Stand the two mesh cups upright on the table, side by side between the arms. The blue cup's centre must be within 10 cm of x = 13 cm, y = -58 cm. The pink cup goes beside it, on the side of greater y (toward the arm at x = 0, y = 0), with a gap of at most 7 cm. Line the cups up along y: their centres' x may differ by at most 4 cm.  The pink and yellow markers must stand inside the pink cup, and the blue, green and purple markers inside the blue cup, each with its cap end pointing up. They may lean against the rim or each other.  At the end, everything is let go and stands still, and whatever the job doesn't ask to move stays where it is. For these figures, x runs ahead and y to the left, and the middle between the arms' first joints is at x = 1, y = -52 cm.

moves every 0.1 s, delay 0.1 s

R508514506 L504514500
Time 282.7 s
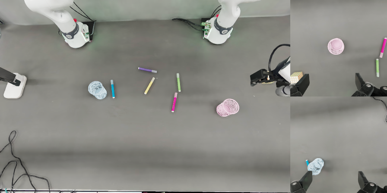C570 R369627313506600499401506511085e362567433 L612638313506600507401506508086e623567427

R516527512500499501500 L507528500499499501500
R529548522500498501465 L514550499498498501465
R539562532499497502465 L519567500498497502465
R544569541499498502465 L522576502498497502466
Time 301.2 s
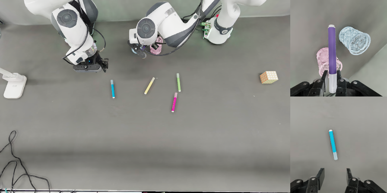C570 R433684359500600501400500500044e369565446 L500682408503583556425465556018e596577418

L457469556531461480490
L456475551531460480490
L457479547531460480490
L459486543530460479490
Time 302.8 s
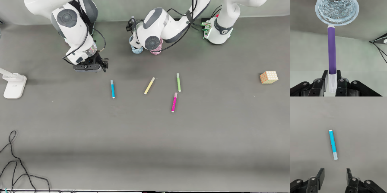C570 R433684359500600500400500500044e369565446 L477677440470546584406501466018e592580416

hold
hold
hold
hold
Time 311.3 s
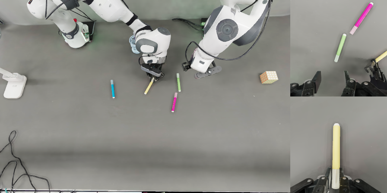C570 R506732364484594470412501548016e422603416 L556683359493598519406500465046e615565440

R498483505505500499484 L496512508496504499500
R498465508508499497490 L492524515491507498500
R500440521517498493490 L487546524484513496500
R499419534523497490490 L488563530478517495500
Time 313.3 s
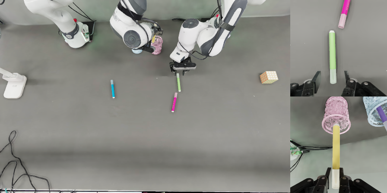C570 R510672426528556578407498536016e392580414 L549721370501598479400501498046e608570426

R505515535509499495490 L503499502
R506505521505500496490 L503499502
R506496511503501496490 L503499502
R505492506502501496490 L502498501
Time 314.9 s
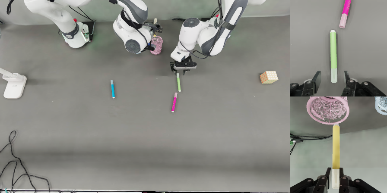C570 R511677437530544584406499534016e393583410 L549720370501598479400501498046e608569427

hold
hold
hold
hold
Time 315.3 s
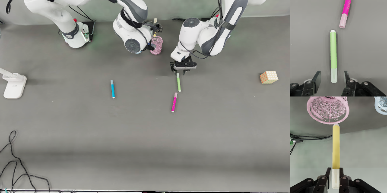C570 R511676437530545584406499534016e393583411 L549720370501598479400501498046e608569427

hold
hold
R502516500 L500512500
R503531501 L500524499
R504547503 L499530500
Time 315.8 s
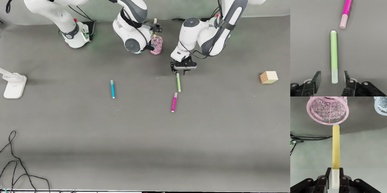C570 R511677437531546584406499535016e393583411 L550721370502597478400501498046e608569427

R507558505 L494534502
R508561505502498499490 L490529500503500501500
R509561504503498499490 L487523498
R508552502503498500490 L487515496
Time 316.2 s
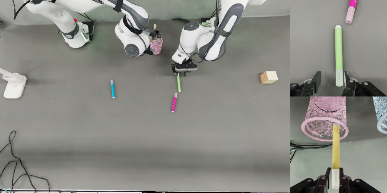C570 R511691438532546583407500536016e396587407 L552728371503598478400502497046e606572421

R509543500502498500490 L488509496
R510530498501497499516 L489506496
R510522498500497499516 L490504497
R509515499500497499516 L492504498
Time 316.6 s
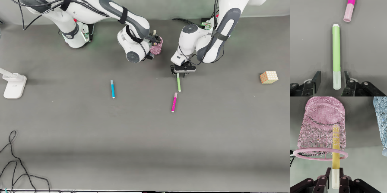C570 R511701438533545583407499537020e400593403 L551730371502598479400502497046e605574418

R508513499500497500509 L495504499
R507512500500497500500 L497503500
R507512500500497500500 L499502500
R506512500500497500500
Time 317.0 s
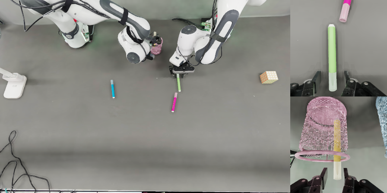C570 R511702438533544583407499537032e400594402 L549731370502598479400501497046e604575417

R506512500500497500500
R503498492 L501499500500500500460
R499483484 L501499500500500500460
R482469465494496501500 L501499500500500500460
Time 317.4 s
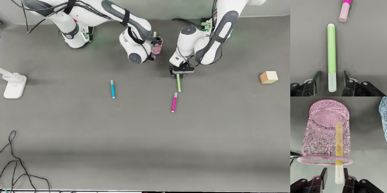C570 R512703437532545583406500535032e401595402 L549731370502598480400501497036e604575417

R464459448486494503500 L501498500500500500472
R443464436477492504512 L501499500500500500484
R429471433470491506512 L501499500500500500484
R419484436466490506512 L498483503503499501484
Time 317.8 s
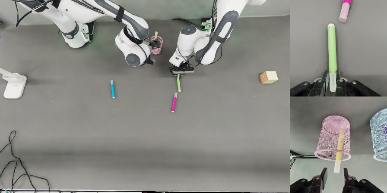C570 R506697421527556578404506528037e396590404 L549731370502598480400501497016e604575417

R413495442465490507500 L495467506506498501490
R410504446465489506500 L490453511509498502490
R432505465475493504500 L495451515509499500490
R433507464475493504500 L496445523510499500490
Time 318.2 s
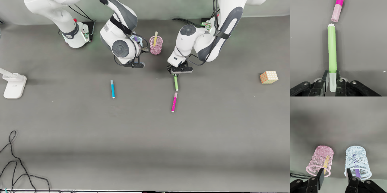C570 R486695401516580557402509515044e388578416 L543725371498599487400497494016e606573420

R451505478482495503500 L499456525509500499490
R443511467478493503500 L490450534514499500490
R434515457473492503500 L481444540518498501490
R423523448468490503500 L468436546523498503490
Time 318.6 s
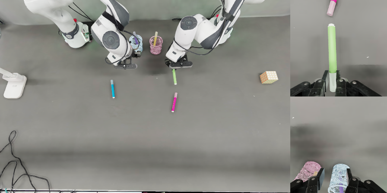C570 R474699390511591539401509506044e384573423 L539711378497600499401497490016e609567433

R417528446466490504500 L458431548524498505490
R416535449465489504500 L450433551526497506490
R419539452466489504500 L444438555528497507490
R428540461471492504500 L439445559531497509490
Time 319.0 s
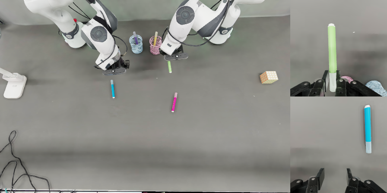C570 R455710370506600506401507491044e380571427 L528692390494597521401498484016e609566442

R440537471477495503500 L435450561533496509490
R459527485486498501500 L450468545526497507490
R478516496494500500500 L445474546528496507490
R491507502 L438476552532494508490
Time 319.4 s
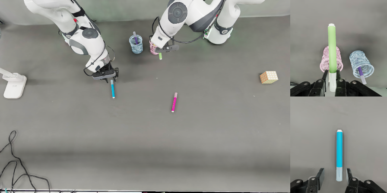C570 R438720359503598481402500482044e379571424 L513679404487589543402496480016e608566440

R497500504 L427476561537493509490
R497498503 L421476565540493509490
R495498502 L419483565541493509490
R494498501 L419489564541493509490
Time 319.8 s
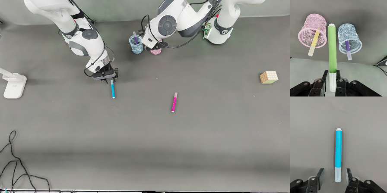C570 R438722360504598481402500481044e379572422 L496674420478572566404497472016e603571428

R494498501 L434502553531495507490
R495498501 L446512541521496505490
R496497502 L463507525513497503490
R497497503 L475497515509497503490
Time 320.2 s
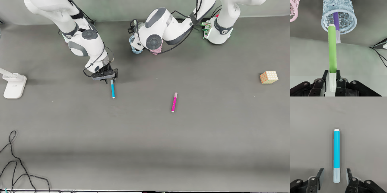C570 R437722359503598481401500483044e379572422 L480679435473552581405500468016e595580413

R498497503 L484488507506497503490
R498497503 L488485504505497502490
R498497502 L490485505504497502490
R498498501 L491486506504498502490
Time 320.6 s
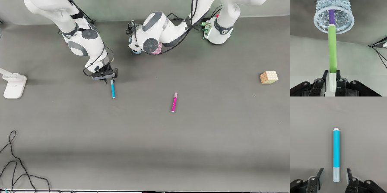C570 R437722359503598480401500483044e379572423 L477680436472549583405501467016e593583410

L494489506503499502490
L497492504
L500495502
L501498501
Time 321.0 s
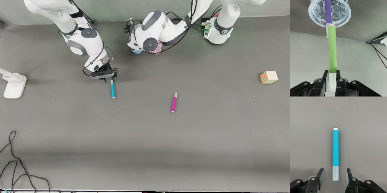C570 R436721360503598480401500483044e379571424 L475677437470546583406500466016e593583410

L502499500
L502499500
L502499500
L502499499
L502500499
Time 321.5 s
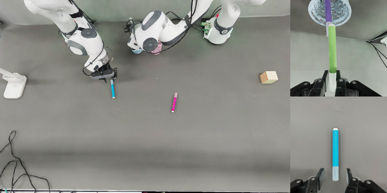C570 R436721360503598480401500483044e379571424 L475677437470546584406500466016e593583410

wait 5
R502512501 L501516499
R503524501 L500531497
R503531502 L500549495
R504535501 L497563494
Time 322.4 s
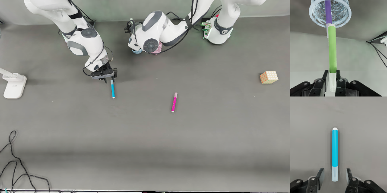C570 R436723360503598479401499483044e379572422 L475679436470546584406500466016e593584409

R506530498 L496568495
R507523494 L495568496
R507515492 L495558496
R507509492 L493548496
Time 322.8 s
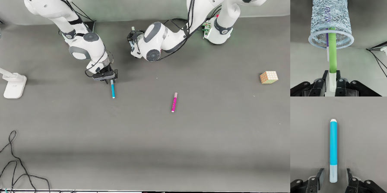C570 R436730362503598480401500484044e382575417 L476694435468544584407500464016e589590404

R506506493 L493536496498502499516
R505504494 L493528497498502499516
R505504495 L495522498497502499516
R504505495 L496519499497502499507
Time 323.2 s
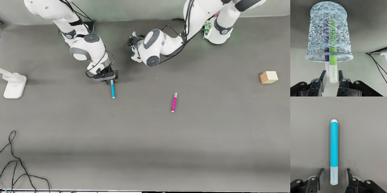C570 R436731361503598480401500484044e383576416 L476701434467543584407500464028e587595400

R504505495 L497518500497503499500
R503505497 L497518501497503499500
R502503498 L497518501497503499500
L497518501497503498500
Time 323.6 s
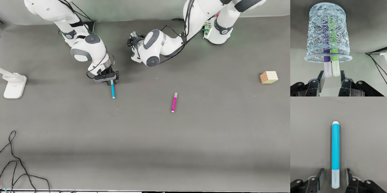C570 R437732360503598480401500483044e384577415 L475701433468543584407500464032e587596400

R499500500500501500460 L499503493498502499500
R499499500500501500460 L502486484
R499498501500501500460 L516470463493502498500
R499498501500500500473 L531460446487504497500
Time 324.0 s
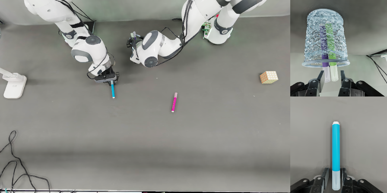C570 R438732360503598480401500484022e384577414 L475703431469546584406498466032e586596400

R499498501500500500483 L547464432479507496512
R499499501500500500483 L558470426474508495512
R501483504503501500483 L564482427471509494511
R503468507506502499490 L566492430470509494500
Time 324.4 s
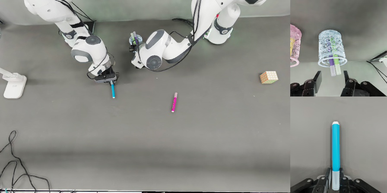C570 R438732360503598481401500484016e384577415 L484695410475562574404492475044e592589403

R506452515510503499490 L567500434470510495500
R502451519510502500490 L552502459480508496500
R501442528513503501490 L552504458479508497500
R496456526510502501490 L538504475485505498500
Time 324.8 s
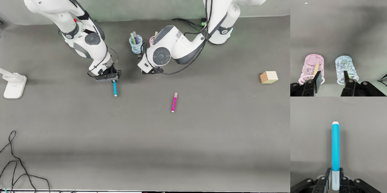C570 R443722362505599491401504489016e380573420 L499695389484581557401491486044e597582409

R502450535514502500490 L544507464481507498500
R509445541517504499490 L553508452477508498500
R517437549522505498490 L562513439472510498500
R524431551524506498490 L567515435470511498500
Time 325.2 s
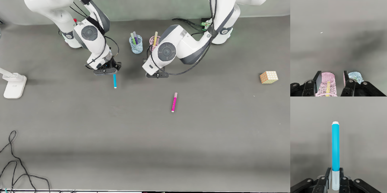C570 R446708373505600508400506496016e377568433 L509699375489591540401490496044e599579412

R530432554526507497490 L568521436470511498500
R534436557527507496490 L567526440470511497500
R538443562530508495490 L564533444470511497500
R541448565531509495490 L562538447470511497500
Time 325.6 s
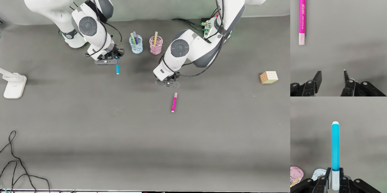C570 R454689389508594533400507506016e376566443 L525707352494599509401493510044e603577414

R544456567533510495490 L554538456475510498500
R546461568535511495490 L546537463480507498500
R548471568536512495490 L528526480488503499500
R549478567538512494490 L514515493494500500500
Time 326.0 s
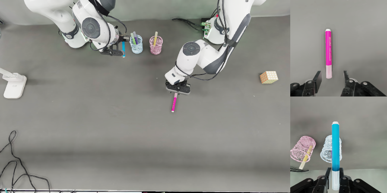C570 R465676410516578560402506519016e376566442 L541718336496598483403500524044e603578412

R548489566537511494490 L504504502
R547497565535510495490 L502498505
R537510554525507496490 L504495504
R528520544516504497490 L506495503499497500500
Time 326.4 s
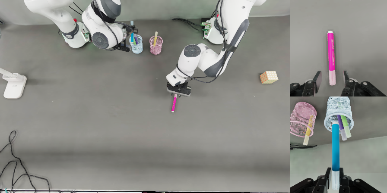C570 R478673430527554580405501531016e379568435 L541722335495598480403500525044e602579409

R519517526508503498490 L507496502
R513509513503503497490 L507496503
R510501505502503497490 L505496504
R508497501501503496490 L503496504
